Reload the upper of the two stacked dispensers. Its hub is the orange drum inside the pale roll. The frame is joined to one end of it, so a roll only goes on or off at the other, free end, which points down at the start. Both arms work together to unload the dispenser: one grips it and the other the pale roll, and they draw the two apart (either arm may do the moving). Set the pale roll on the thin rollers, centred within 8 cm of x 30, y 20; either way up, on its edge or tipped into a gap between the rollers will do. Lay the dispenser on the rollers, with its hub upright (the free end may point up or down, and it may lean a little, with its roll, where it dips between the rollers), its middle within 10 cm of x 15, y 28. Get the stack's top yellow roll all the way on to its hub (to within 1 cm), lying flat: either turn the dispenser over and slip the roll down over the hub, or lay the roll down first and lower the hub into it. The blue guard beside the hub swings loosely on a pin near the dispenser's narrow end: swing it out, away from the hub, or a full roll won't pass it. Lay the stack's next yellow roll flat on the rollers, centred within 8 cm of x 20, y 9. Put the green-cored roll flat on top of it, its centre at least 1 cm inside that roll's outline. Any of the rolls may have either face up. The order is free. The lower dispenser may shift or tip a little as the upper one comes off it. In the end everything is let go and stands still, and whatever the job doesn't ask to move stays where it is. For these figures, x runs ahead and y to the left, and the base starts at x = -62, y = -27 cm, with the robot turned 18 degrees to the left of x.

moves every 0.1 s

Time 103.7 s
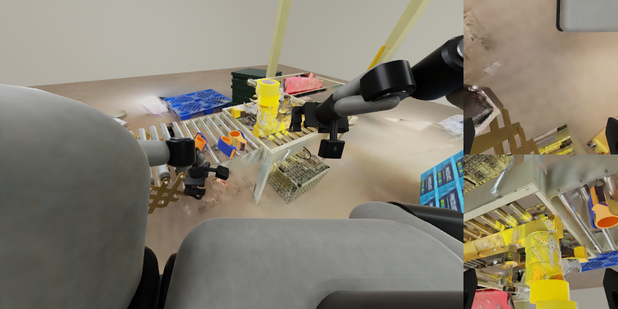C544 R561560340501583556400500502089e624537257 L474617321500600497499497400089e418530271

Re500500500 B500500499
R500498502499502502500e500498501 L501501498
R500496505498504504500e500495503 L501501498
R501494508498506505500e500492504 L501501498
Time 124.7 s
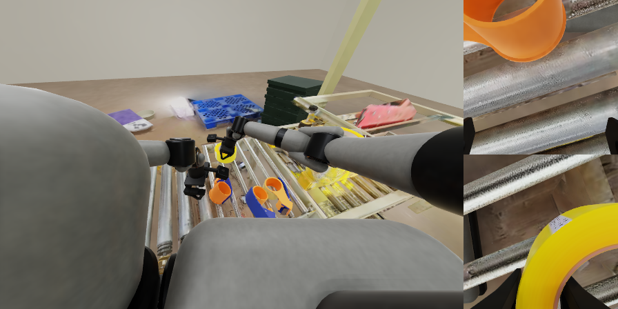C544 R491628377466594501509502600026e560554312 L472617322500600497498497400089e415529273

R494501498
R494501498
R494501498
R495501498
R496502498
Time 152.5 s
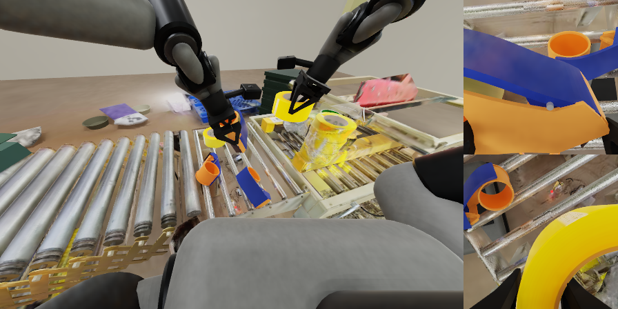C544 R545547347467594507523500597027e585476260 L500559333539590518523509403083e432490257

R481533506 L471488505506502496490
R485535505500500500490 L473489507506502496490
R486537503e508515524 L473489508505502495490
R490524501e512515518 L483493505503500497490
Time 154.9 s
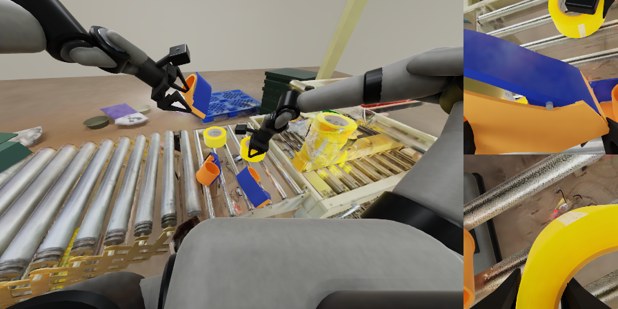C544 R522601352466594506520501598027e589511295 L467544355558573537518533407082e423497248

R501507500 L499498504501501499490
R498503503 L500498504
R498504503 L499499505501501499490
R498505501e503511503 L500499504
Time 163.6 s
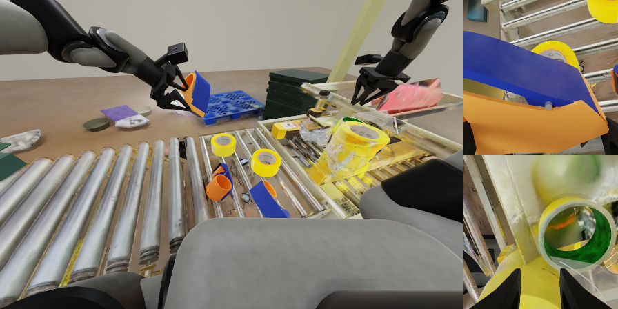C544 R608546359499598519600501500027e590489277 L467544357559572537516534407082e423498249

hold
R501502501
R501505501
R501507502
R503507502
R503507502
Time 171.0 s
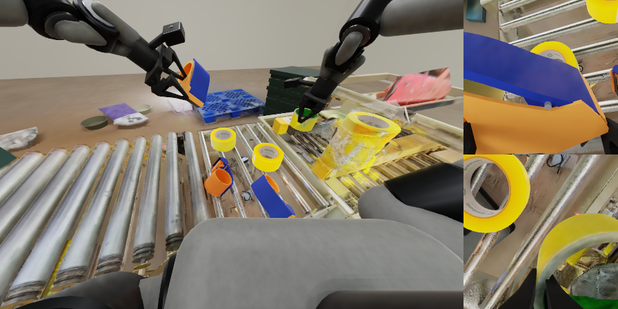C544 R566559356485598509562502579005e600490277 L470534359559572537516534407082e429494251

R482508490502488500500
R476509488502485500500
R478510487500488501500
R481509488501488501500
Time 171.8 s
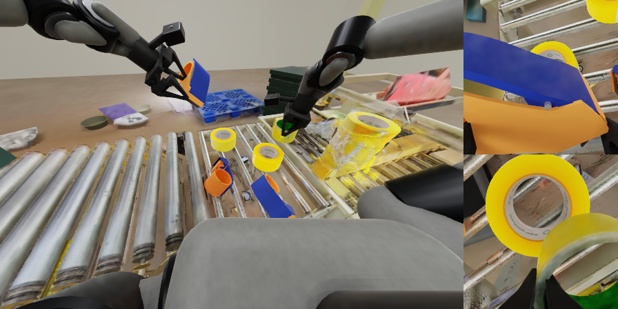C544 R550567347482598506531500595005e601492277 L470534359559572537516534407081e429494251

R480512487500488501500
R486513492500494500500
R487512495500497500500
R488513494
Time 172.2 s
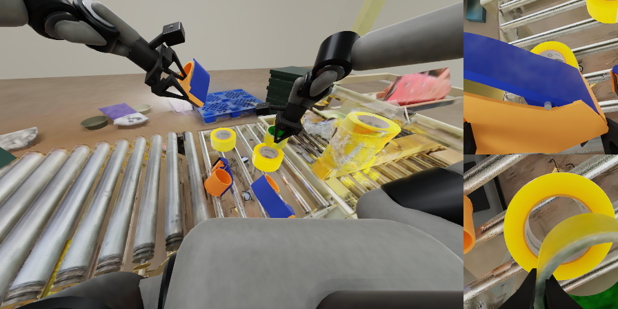C544 R545572344482598504523500597005e600493279 L470534359559572537516534407081e429494251

R491511495
R492508496500498501500
R493506497
R493506498
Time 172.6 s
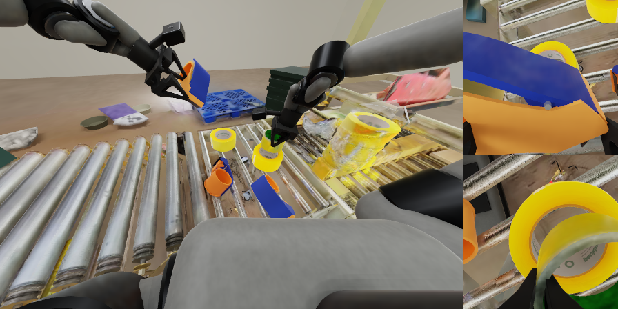C544 R542575343482598503522501598005e599494280 L470534359559572537516534407081e429494251

R493506497e502506505
R493506497e503507505
R496505498
R499502499
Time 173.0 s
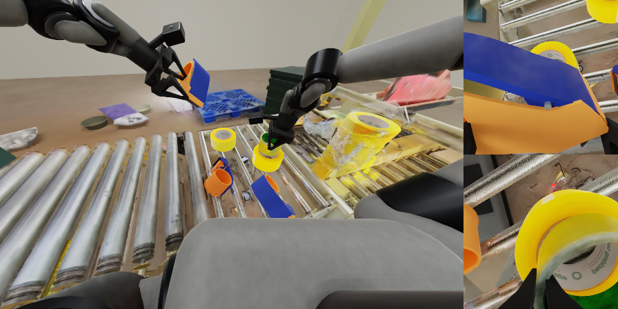C544 R540578342481598503521501598005e600496282 L470534359559572537516534407081e429494251

hold
hold
hold
R499505499
R498510498
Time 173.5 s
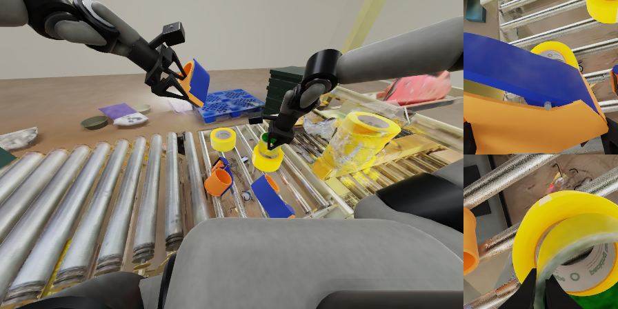C544 R540579342481598504522500598005e600496282 L470534359559572537516534407081e429494251

R498508497500499500524
R498504497500499500524
R499500499500499500514
hold
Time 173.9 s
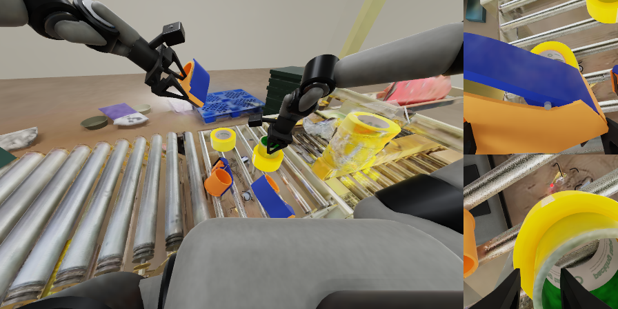C544 R540580342482598504521500598028e600497283 L470534359559572537516534407081e429494251

hold
hold
hold
R501485500 L504498498504501498490
R503470500500499501500 L508498496508503495490
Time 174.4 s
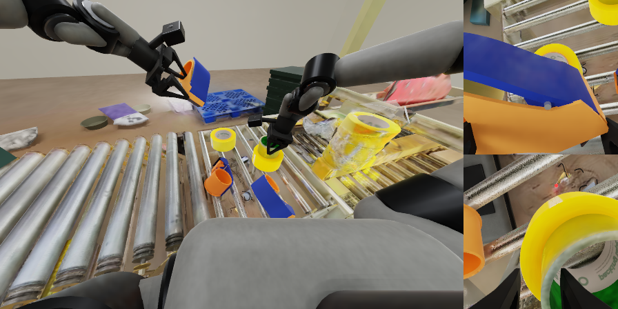C544 R539578340481598502520502598028e600496282 L471533359561569539516538409081e428495250

R505461503 L509499495508503494490
R501462509505495505540 L509501495509503494490
R496464514508491510540 L511501494511504493490
R496475511506494508540 L507501495507503496490
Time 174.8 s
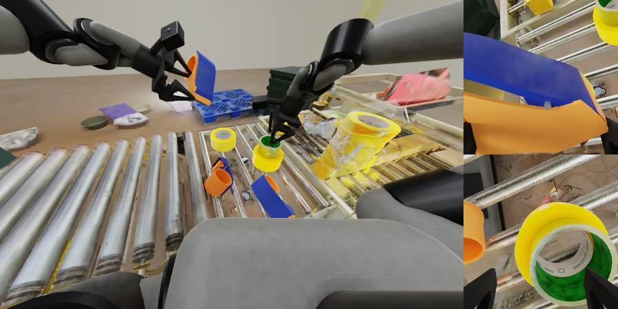C544 R539565343473596506511496599068e604495276 L476532357569558544515548414081e427496247

R495475511505494508529 L506501496507502496490
R492470514506490510517 L510500495510504494490
R496475513505493508506 L509501495507503495490
R496476512505493507500 L507503495506502495490
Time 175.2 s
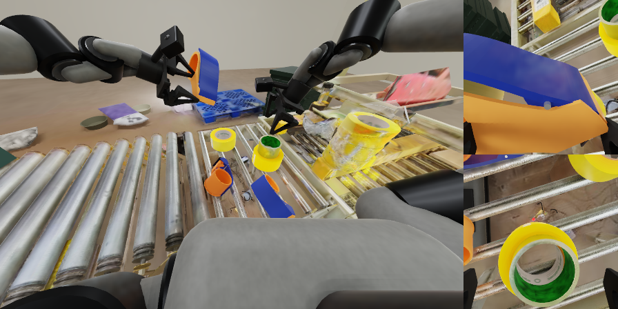C544 R535556347462592509499490599090e607497274 L479532356574547548515557419081e426498246

R492471513506490509500 L510500494510504494490
R495476512505494508500 L508501495507503496490
R496478511505494508500 L508503496507503496490
R492473512506490509500 L510500495510504494490
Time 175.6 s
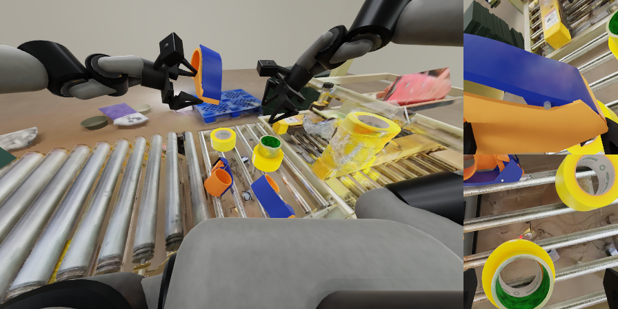C544 R532546352451586510489482598090e609499274 L482531355579535550516567427081e425499247

R496476512505493507500 L509501495507503495490
R496477511505493507500 L509503495506503495490
R492473511506489510500 L512500494510504494490
R496477511505493507500 L510500494507504495490
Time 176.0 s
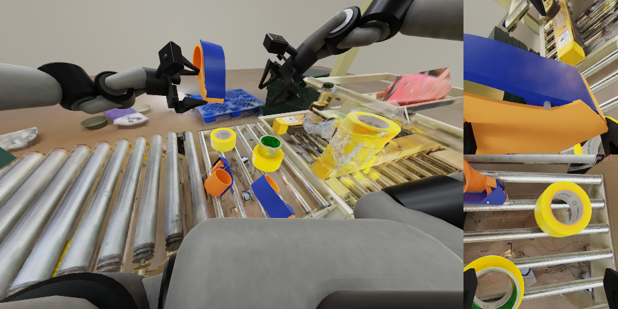C544 R530536357439578511480472594090e609502276 L485531353583523550519574435081e424500249

R495478510504493506500 L511503494506504495490
R490473511506489508500 L514501494510504494490
R494477511505493507500 L511501495507504496490
R492479508504492507500 L511503495506504495490
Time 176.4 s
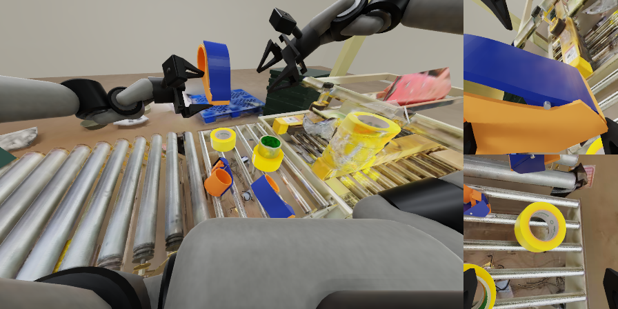C544 R527527361431572508472463589090e608502279 L489531351587511548521580443081e424502252

R488474509505488510500 L513500494510505493490
R493479509504493507500 L510502496507504495490
R489485503504493506500 L508502498506503496490
R483483500505491508500 L508497497509503495490
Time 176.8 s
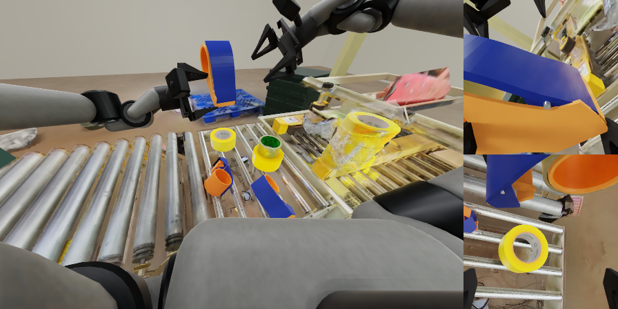C544 R522519363422563504466454582090e605503283 L493531349590499544524584452081e424504257

R486482501504492507500 L510498497508503495490
R488488499503494505500e493496505 L507501498505502497490
R487492496502495504500 L505499498504502497490
R489493497502497503500 L505498498504502497490
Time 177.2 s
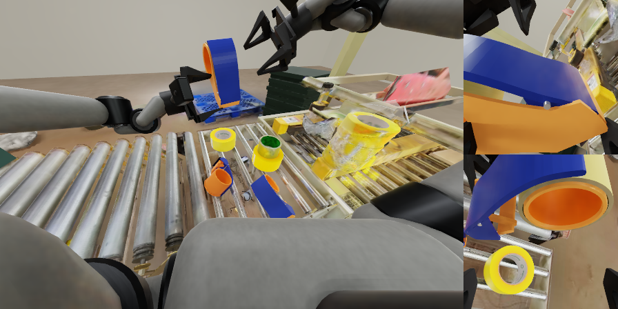C544 R517515361418557499462448576090e603503286 L495531348591491541527586458081e424505260

R491493499502498503500 L504498499504502498490
R492493499502498503500 L503500500503501499490
R493494499502498503500 L502499500e494508502
R495493500501499503500 L502499500501501499490e493509501
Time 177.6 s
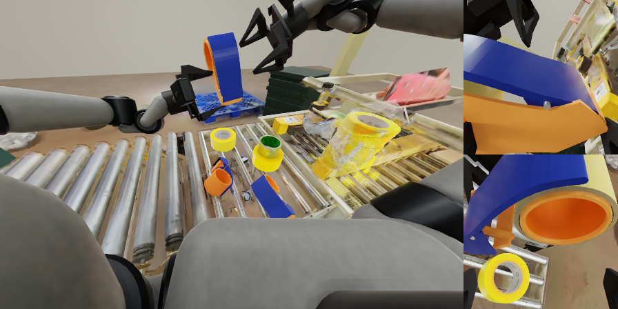C544 R514514360417556497461446574090e602503286 L497529348591487539529588462081e423507262

R496494500501500503500 L501505498500501499490
R495493500502499502500 L501507499
R495494499502498502500 L502501499501500500490
R496495499 L502498499502500499490
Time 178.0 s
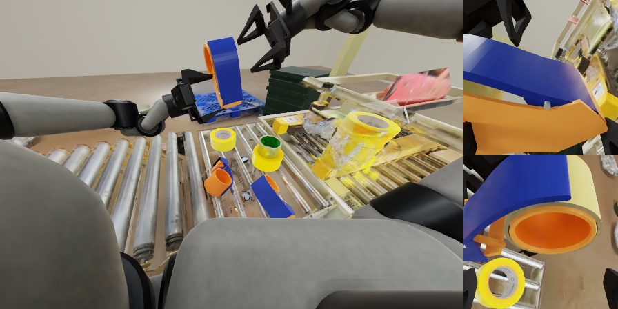C544 R512513360416554496461444573090e601503287 L496532347591487539529588462081e422508262

R498496500 L503498499
R499496500 L503498500e496504500
R499496501 L503499499e496504500
R499496501 L501503499
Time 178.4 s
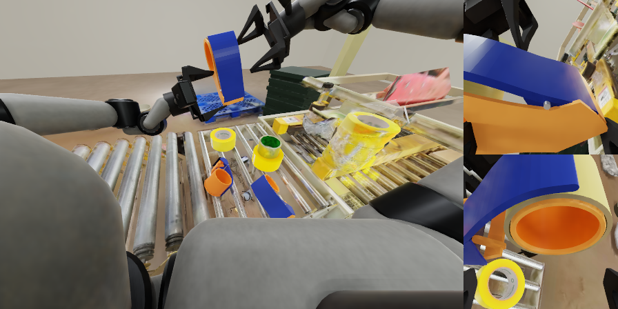C544 R512513360416554496460444573090e601503287 L497530347591484538531588463081e421509262

R499496501 L499504500
R500497500
R500497500 L500498501
R500498500
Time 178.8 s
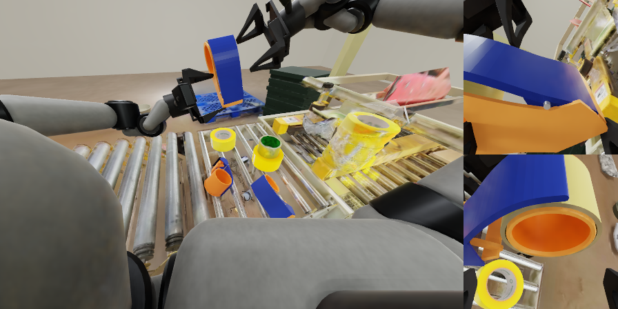C544 R512512360416553496461443572090e601503287 L497531347591485539530588463081e421510262

hold
hold
L501498499
hold
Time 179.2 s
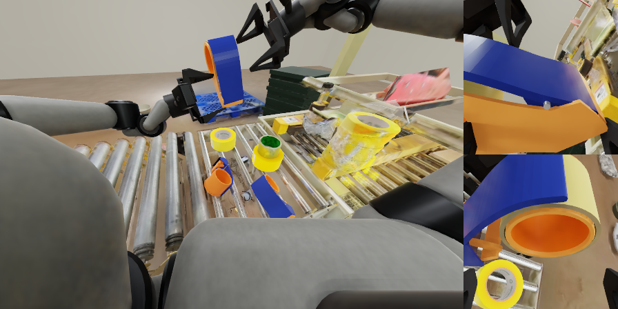C544 R512512360416553496461443572090e601503287 L497531347591485538530588463081e421510262

hold
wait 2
R492500501
R484500501
R482501499500499500500
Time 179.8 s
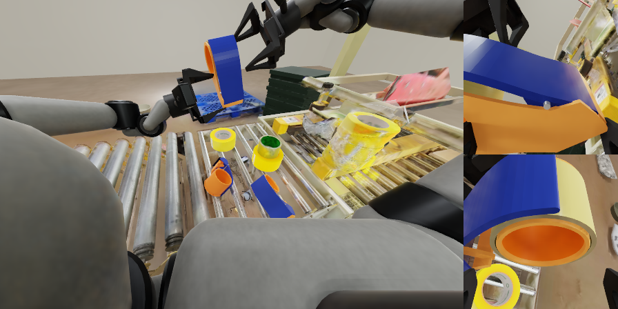C544 R508512360415553496461443572090e599502288 L497531347591485538530588463081e421510262

R485501497
R488501497
R489501495
R490500494
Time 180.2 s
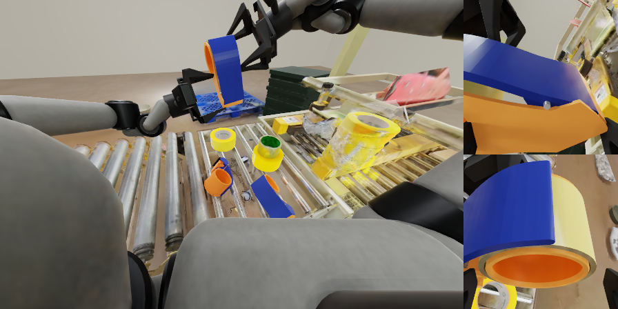C544 R503512359415552496462442572090e598501289 L497531347591485538530588463081e421510262

R492498493
R493494493
R493494492
R493494492
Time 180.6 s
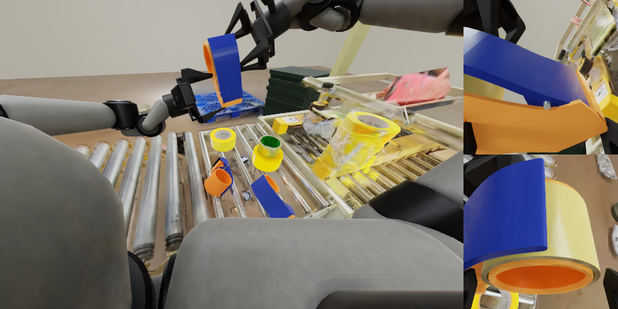C544 R502512358415553497462443573090e597500288 L497531347591485539530588463081e421510262

R492496493
R490498494
R493504499
R493506501
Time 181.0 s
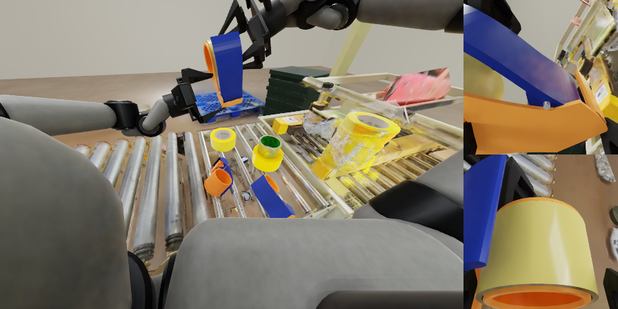C544 R499511356415552496462442572090e597500288 L497531347591485539530588463081e421510262

R494505500
R497503500500500500481
R499501500500500500481
R500500500500500500490
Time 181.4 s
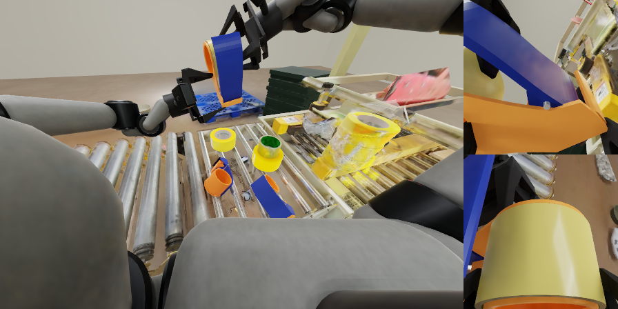C544 R498513357415552496462442572080e596500289 L497531348591485539530588463081e421510262

R500499500500500500491
R500499500500500500491
R500499500500500500491
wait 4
R508498503
R516497506
R522497509
